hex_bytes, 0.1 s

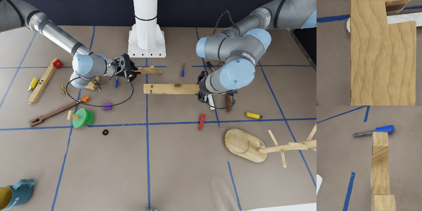R -84 613 491, 64 64 42, 17 43 -89, 15. L 226 562 349, -2 92 40, 2 40 -92, 45. Camera 703, 4 91 41, 100 -5 0

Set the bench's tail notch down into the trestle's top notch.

7FB80480F800800800FFF800800800800800800F19
